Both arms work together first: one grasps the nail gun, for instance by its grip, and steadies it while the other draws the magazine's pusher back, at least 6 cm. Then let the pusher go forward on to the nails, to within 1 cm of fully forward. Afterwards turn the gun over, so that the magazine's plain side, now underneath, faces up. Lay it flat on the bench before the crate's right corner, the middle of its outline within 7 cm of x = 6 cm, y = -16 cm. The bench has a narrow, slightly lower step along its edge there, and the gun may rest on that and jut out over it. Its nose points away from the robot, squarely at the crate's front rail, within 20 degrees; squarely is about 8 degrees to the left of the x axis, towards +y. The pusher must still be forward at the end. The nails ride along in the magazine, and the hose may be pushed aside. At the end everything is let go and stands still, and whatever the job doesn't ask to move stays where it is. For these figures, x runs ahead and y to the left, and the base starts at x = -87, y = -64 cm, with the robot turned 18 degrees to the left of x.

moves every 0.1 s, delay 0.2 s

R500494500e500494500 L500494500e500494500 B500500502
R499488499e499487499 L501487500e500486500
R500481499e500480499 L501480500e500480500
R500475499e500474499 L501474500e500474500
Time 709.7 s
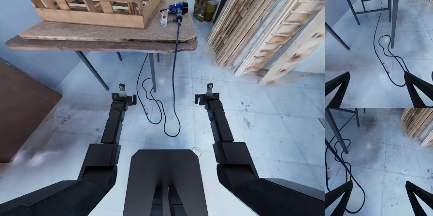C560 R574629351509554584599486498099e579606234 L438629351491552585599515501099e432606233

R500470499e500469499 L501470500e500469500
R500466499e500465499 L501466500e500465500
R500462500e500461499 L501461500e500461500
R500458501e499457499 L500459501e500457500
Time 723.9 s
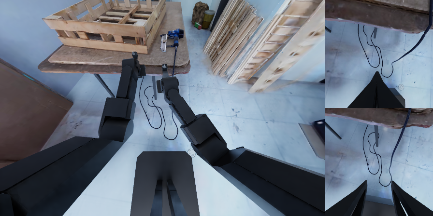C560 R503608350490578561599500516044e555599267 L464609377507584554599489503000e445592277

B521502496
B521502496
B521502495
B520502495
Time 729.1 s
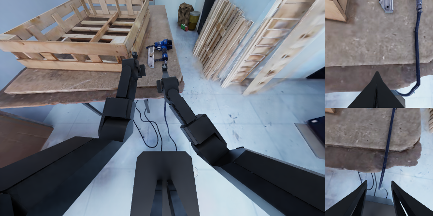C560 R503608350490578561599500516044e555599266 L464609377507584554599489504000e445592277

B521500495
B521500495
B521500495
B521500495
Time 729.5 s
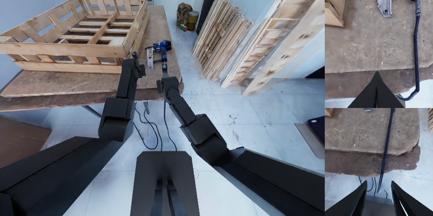C560 R503608350490578561599500516044e555599266 L464609377507584554599489504000e445592277

B521500495
B521501495
B520501495
B520501495
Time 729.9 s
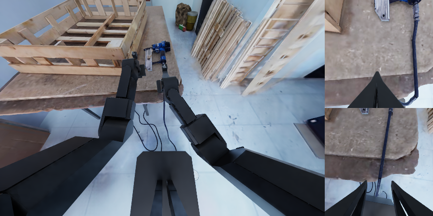C560 R503608350490578561599500516044e555599266 L464609377507584554599489504000e445592277

B520500495
B520500495
B521500495
B521500495
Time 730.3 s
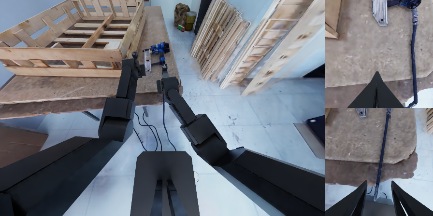C560 R503608350490578561599500516044e555599266 L464609377507584554599489504000e445592277

B521500495
B521501495
B521501495
B521501495
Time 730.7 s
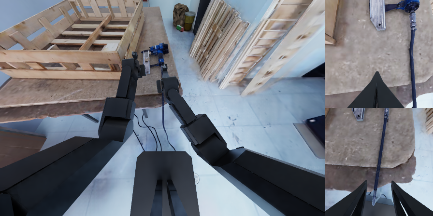C560 R503608350490578561599500516044e555599266 L464609377507584554599489504000e445592277

B521500496
B520500495
B520500495
B520501497
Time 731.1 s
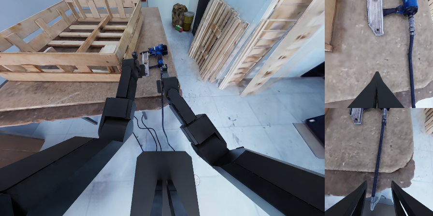C560 R503608350490578561599500516044e555599266 L464609377507584554599489504000e445592277

B520501498
B520502499
B521502499
B521502499
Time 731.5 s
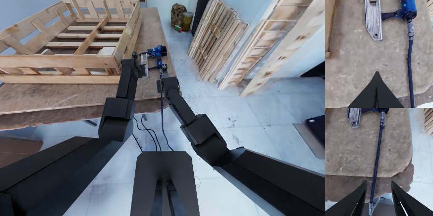C560 R503608350490578561599500516044e555599266 L464609377507584554599489504000e445592277

B521502500
B520502500
B520502500
B520502500
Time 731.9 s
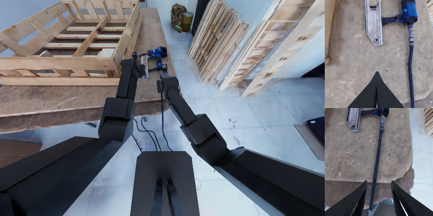C560 R503608350490578561599500516044e555599266 L464609377507584554599489504000e445592277

B520502500
B520502500
B520502500
B520502500
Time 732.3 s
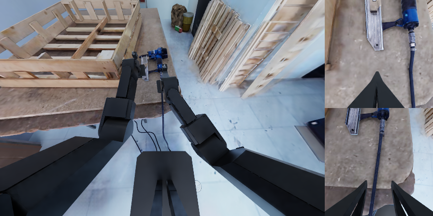C560 R503608350490578561599500516044e555599266 L464609377507584554599489504000e445592277

B520502500
B521502499
B521502499
B521502500
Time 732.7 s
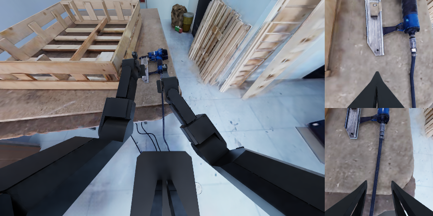C560 R503608350490578561599500516044e555599266 L464609377507584554599489504000e445592277

B520503500
B520503500
B520502500
B520502500
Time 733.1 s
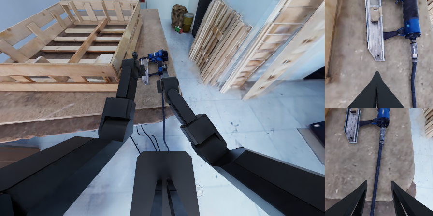C560 R503608350490578561599500516044e555599266 L464609377507584554599489504000e445592277

B520502500
B520502500
B520502500
B520502500
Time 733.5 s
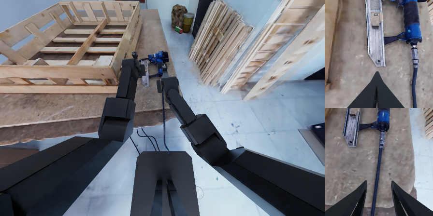C560 R503608350490578561599500516044e555599266 L464609377507584554599489504000e445592277

B521502500
B521502500
B521502500
B520503500
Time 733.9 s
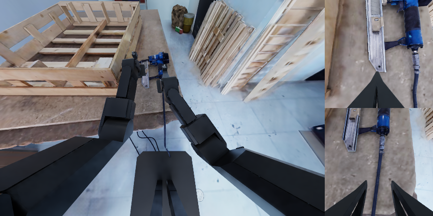C560 R503608350490578561599500516044e555599266 L464609377507584554599489504000e445592277

B520503500
B520502500
B520502500
B520502500
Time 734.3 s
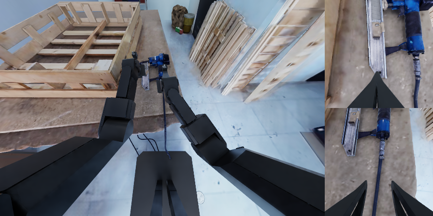C560 R503608350490578561599500516044e555599266 L464609377507584554599489504000e445592277

B520502500
B520502500
B520502500
B521502500
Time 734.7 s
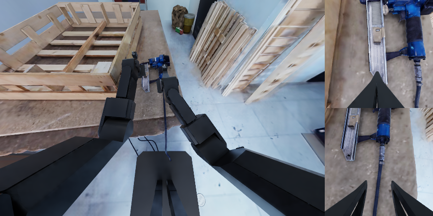C560 R503608350490578561599500516044e555599266 L464609377507584554599489504000e445592277

B521502500
B521502500
B520503500
B520503500
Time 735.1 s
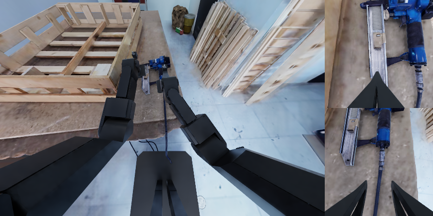C560 R503608350490578561599500516044e555599266 L464609377507584554599489504000e445592277

B520503500
B520502500
B520502500
B520502500
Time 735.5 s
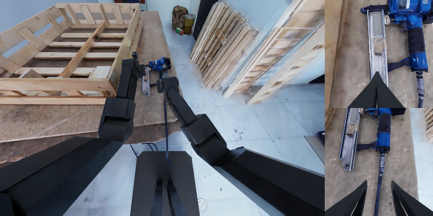C560 R503608350490578561599500516044e555599266 L464609377507584554599489504000e445592277

B520502500
B520502500
B521502500
B521502500
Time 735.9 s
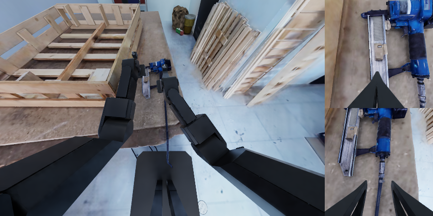C560 R503608350490578561599500516044e555599266 L464609377507584554599489504000e445592277

B521502500
B516502500
B510501500
B506500500
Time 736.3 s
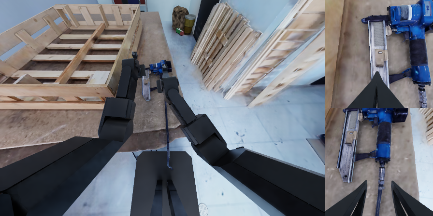C560 R503608350490578561599500516044e555599266 L464609377507584554599489504000e445592276

hold
hold
hold
hold
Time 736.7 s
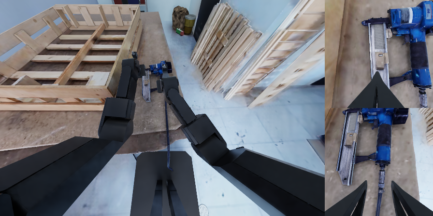C560 R503608350490578561599500516044e555599266 L464609377507584554599489504000e445591278

R501513502496502499500 L504511505494499499500
R502528504491503498500 L508523509488498499500
R501533505490503498500 L511525510487498499500
R499529505491503500500e499492512 L518525509488499498500
R495523504492502501500e499491514 L522526507488500497500
R498519505495501497500 L527523505489501497500
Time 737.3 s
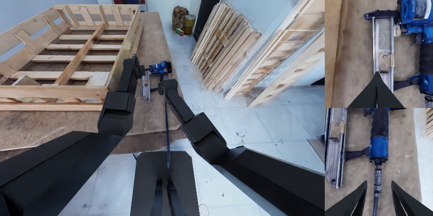C560 R505620352494585552599501510044e555598268 L461617380504590542599491510000e445586284

R501516503496501498500 L531515503493501496500
R498513501497500500500 L535513501496502495500e513490511
R496508502e503494508 L537512499497503495500e513492508
R496505502e504493510 L530510499497504499500
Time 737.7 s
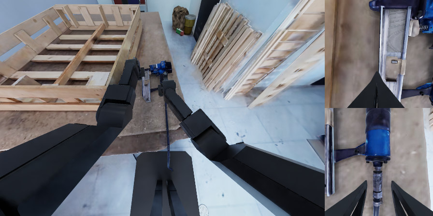C560 R506627353497588548600498509044e555596271 L461625383505594534598490514000e445581289

R499503503 L525505500499503498500
R502506502 L526503500499503498500
R501507501 L527504500500503497500
R500507502 L527506500500503497500
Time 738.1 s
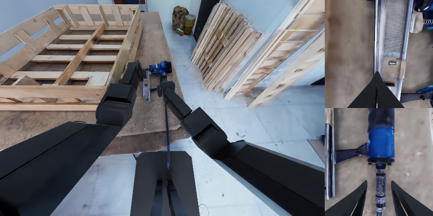C560 R504628354496588548600500510044e555595273 L461629382504595532599492514000e445580290

R499507502e504494508 L528505499499503497500
R499504501e505493509 L528504499499503497500
R502499502 L529504497499503497500
R501499501 L529503497499503497500
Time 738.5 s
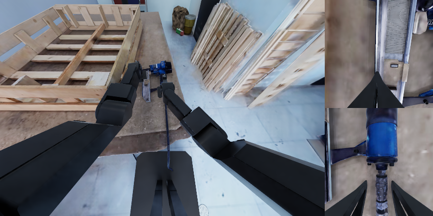C560 R504631354495588547600500510044e556595274 L461630383503594533599492513000e445579291

L529502497499503497500
L529502497499503497500
L529502497499503496500
L529502497499503497500
L522500498499502497500
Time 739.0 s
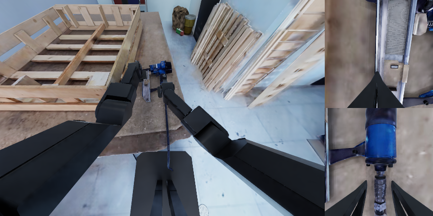C560 R504631355496588547600500510044e557594275 L463630383504595532599492513000e446579291

L514499499
L513499499
L512499499
L511500499
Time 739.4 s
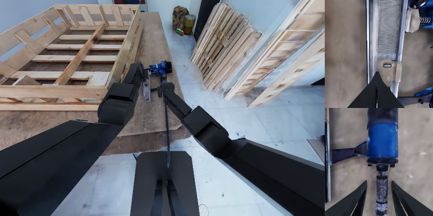C560 R504631355496588547600500510044e557594275 L465630383505595532599490512000e447579291

L511500499
L510500498
L507500498
L506501498
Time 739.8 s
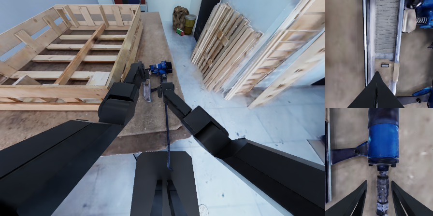C560 R504631355496588547600500510044e557594275 L466630383506595532599490512000e448579292

L506501499
L506501498
L506501498
L506501498
L505501498
L506501498
L506501498
L505501498
L506501498
R503501502500500500460 L506502498
R506503504500500500460 L506502498
R506503503500500499469 L506503498
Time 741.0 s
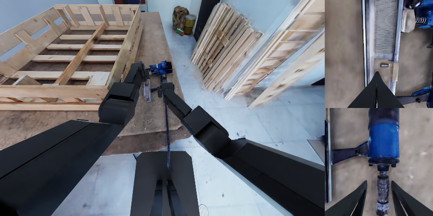C560 R504631355496588548600500509031e557594275 L467630383506594532599490512000e448579292

R501501500499500500479 L505505497
R501501500499500500479 L505505489
R501501500500500500479e505495505 L506506481
Re505495506 L506508472
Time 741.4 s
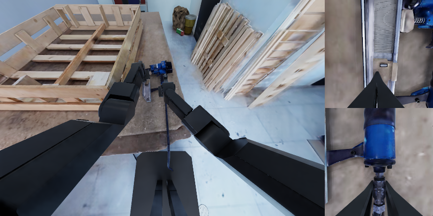C560 R506632356496588548600499509021e558593276 L467630383506594532599489512000e448580290

L504509468
L502509467
L502509466e490521472
L500509468e488517475
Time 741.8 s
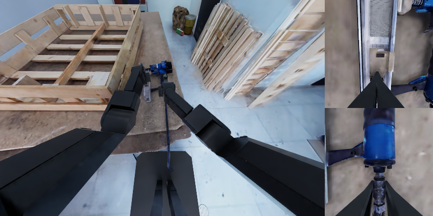C560 R506632356496588547600500509021e559593277 L470630374509594533598487512000e448588282

L495509472499502503500
Re504495505 L482507479500499504500
Re504495506 L481504487500500504500
L480504488500500504500
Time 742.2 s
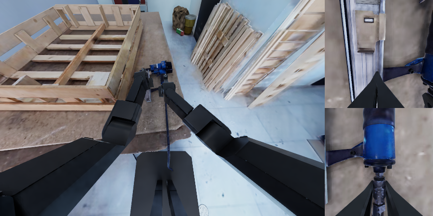C560 R506632356496588547600500509021e559592277 L475632365510594533598485511000e449593275

R498499500 L479504489499499505500
R498499500 L479506487499499505500e480502491
R498499500 L479504489500499505500e478501493
R498498500 L480504488500501504500
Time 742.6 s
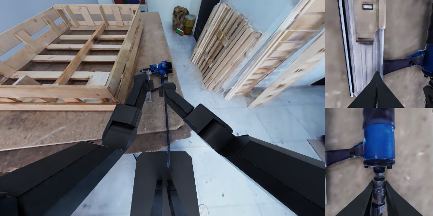C560 R507632356496588547600499509021e560592278 L476632362510594532598486512000e448595272

R497498500 L480504488500500504500
R497498500 L479503490499500504500
R498498500e502495505 L478503493499500504500
R498498500e502495505 L478502496500500504500
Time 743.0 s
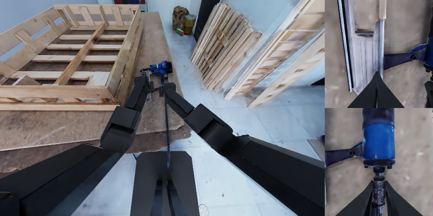C560 R507633356497588547600499509021e561591278 L477633359511594532598485511000e447596270

R497497500 L478502497500500504500
R497498500 L478502497500500504500
R498498500 L478502497500500505500
R498498500 L478502497500500505500
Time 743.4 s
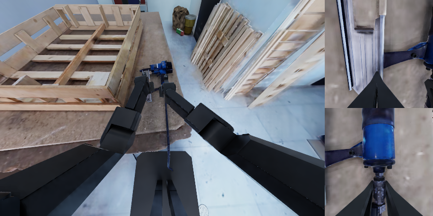C560 R507633356497588547600499509021e561591279 L477633358511594532598485511000e447597270

R498498500 L478502497500500504500
R498498500 L478502497500500504500
R498498500 L478502497500500504500
R498498500 L477502497500500504500
R498498500 L478502497500500504500
R498498500 L478502497500499504500
R498498500 L478502497500499504500
R500500500 L500500500500500500500 B500500500
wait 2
L497499500
L495487505501500503500
L493475510501499506500
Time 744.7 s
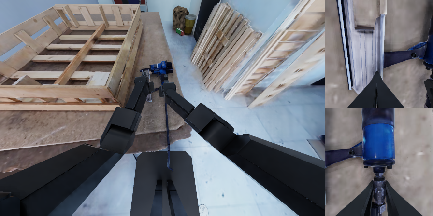C560 R507633356497588547600499509021e561591279 L477633358511594532598485511000e447596270

L489475525502500506500
L486475542505500503500
L500500500500500500500
L500500500500500500500
